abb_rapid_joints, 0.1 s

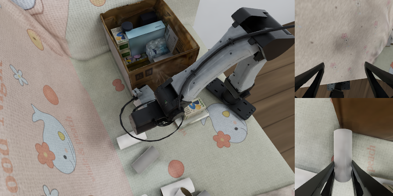R joints -16 103 62 -43 24 77, 291 -468 25, -4 -42 -91, -100 7 1, 37. L joints -17 77 98 -84 -7 -14, 272 249 304, 47 -1 -88, -2 -100 0, 98. Camera 474 -280 671, -31 -33 -89, -74 67 1
T_ROB_R: MoveAbsJ [-16.5,103.1,61.6,-43.2,24.4,76.6], vmax, fine, tool0;
T_ROB_R: g_MoveTo 36.7;
T_ROB_L: MoveAbsJ [-17.0,76.9,98.0,-83.9,-7.3,-14.1], vmax, fine, tool0;
T_ROB_L: g_MoveTo 98.1;

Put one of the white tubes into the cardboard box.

T_ROB_R: MoveAbsJ [-14.9,100.0,64.6,-49.6,24.4,77.4], vmax, fine, tool0;
T_ROB_R: g_MoveTo 36.1;
T_ROB_L: g_MoveTo 98.2;
